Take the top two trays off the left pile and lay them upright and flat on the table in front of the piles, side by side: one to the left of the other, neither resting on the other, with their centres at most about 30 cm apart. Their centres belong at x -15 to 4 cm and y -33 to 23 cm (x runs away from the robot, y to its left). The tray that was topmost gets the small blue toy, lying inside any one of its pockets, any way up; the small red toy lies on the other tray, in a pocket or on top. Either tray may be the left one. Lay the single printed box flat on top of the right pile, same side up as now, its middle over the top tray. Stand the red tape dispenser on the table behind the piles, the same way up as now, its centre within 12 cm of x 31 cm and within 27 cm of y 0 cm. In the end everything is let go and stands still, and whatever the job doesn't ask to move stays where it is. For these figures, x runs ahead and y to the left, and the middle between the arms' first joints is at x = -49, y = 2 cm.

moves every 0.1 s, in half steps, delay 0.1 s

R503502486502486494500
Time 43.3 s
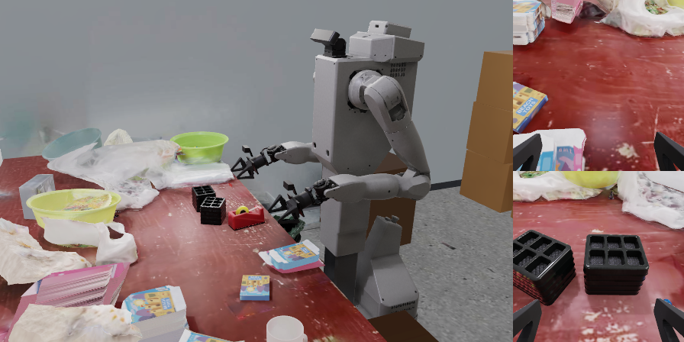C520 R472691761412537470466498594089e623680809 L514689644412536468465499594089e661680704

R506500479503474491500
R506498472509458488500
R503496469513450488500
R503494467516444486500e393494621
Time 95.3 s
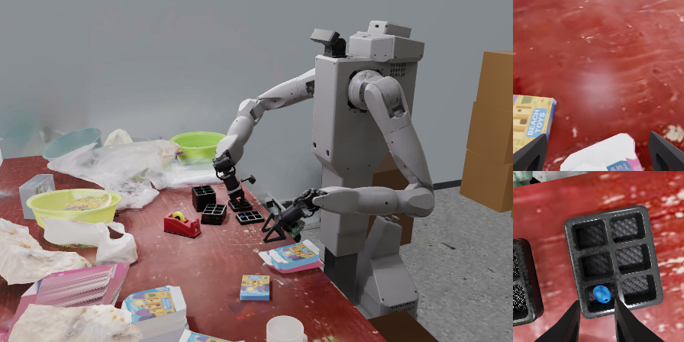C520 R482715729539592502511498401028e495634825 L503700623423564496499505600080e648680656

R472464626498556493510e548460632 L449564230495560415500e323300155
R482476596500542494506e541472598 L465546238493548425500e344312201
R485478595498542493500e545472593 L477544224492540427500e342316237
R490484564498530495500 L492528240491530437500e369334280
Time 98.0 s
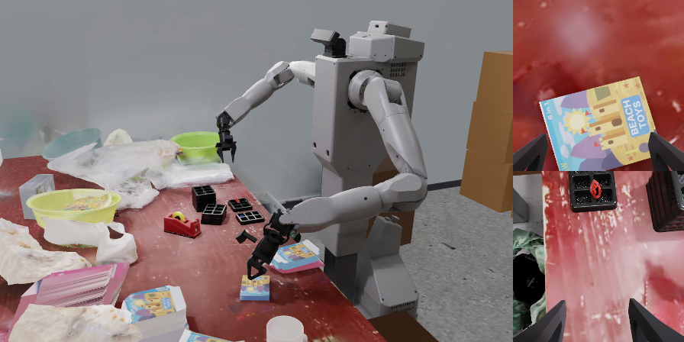C520 R462693809514582445403500475049e538596887 L495712586459590515532499595080e621652607

hold
L470500506498500495500
L443502511496500492500
L412500515496500492500
L396506524499500491500
L413526522499500491500
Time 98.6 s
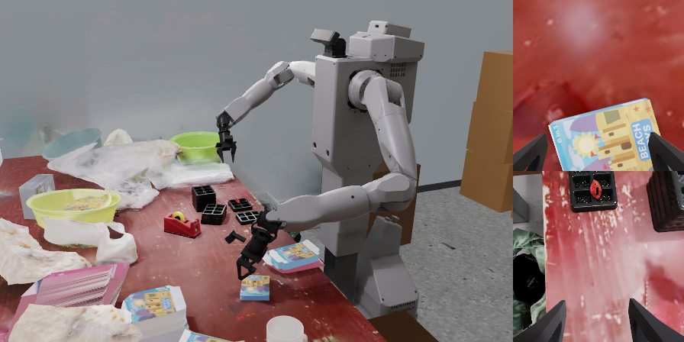C520 R462693809514582445403500475049e538596887 L486713587463592512532501595080e610652608

L426540516498500493500e411510529
L455544512
L482544508
L503546503
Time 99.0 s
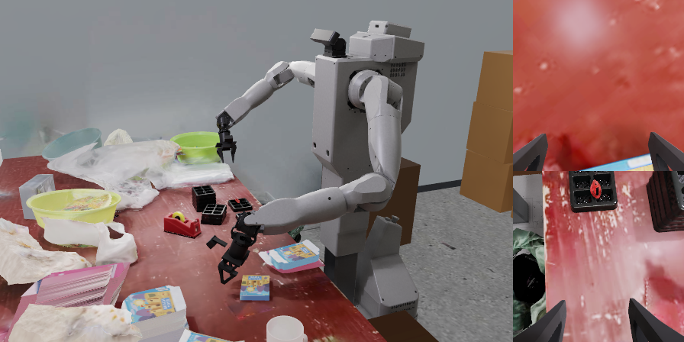C520 R462693809514582445403500475049e538596887 L473720591466593512533500595080e595654613

L508542496
L506526502
L501510503
L501504504
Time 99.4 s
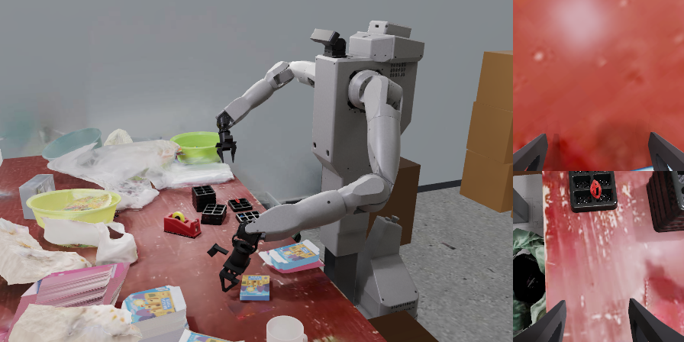C520 R462693809514582445403500475049e538596887 L475726588467594511531500595080e594655614

L501504504
L501504504
L501504504
L501504504
L501502503
L500502500
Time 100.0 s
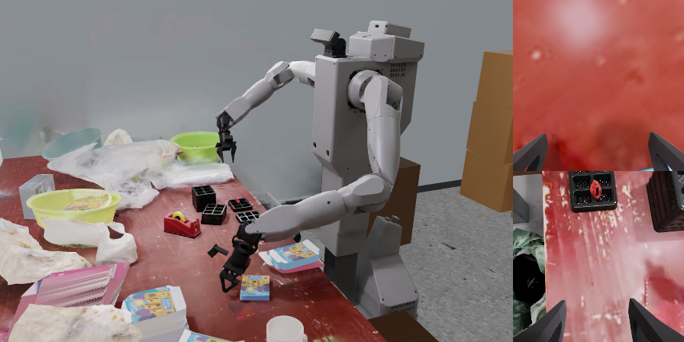C520 R462693809514582445403500475049e538596887 L475726588467594511531500595080e594656614

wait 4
L511506498
L521514495
L533518491
L539518491500502500500
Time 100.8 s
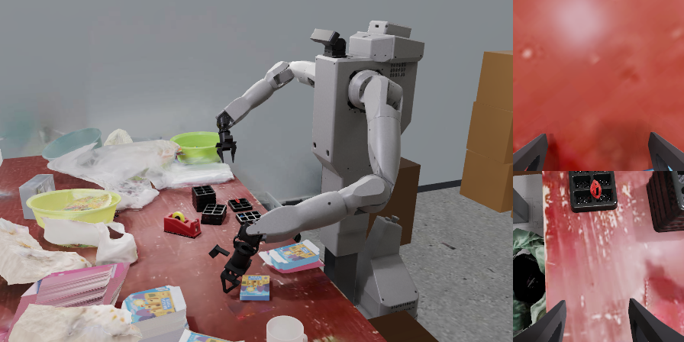C520 R462693809514582445403500475049e538596887 L476728590467594511532500595080e596656615

L547510483500504500500
L554508479499506497500
L564506476501506498500
L572504473
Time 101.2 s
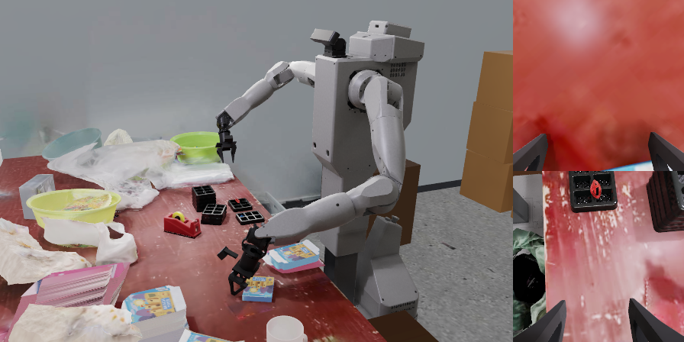C520 R462693809514582445403500475049e538596887 L483729588467593513537501593080e603656612

L581506465
L585508465499498497500
L585508465499494497500
L584508467499492497500
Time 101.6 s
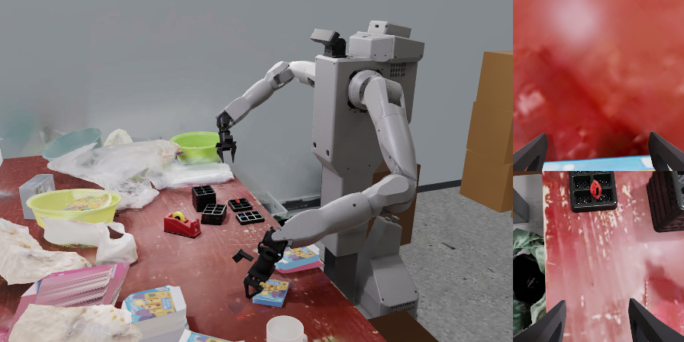C520 R462693809514582445403500475049e538596887 L496729582466593513537500593080e615653608

L584510469499490496500
L586510469499490496500
L587510470499488496500
L587510472499486496500
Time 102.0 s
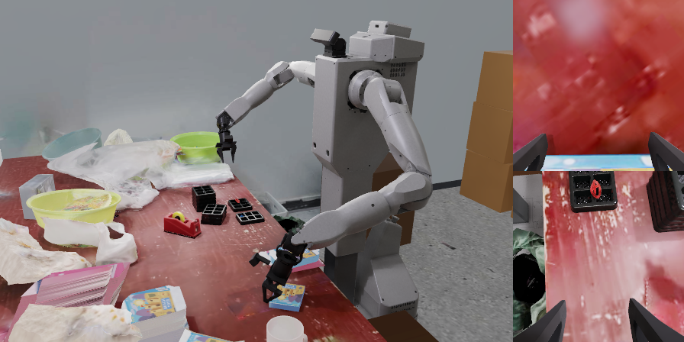C520 R463693809514582445403500475049e538596887 L510728576465593511530501595080e628650606

L588512474501484496500
L588514479501486496500
L590516481501484496500
L592514482500484494500
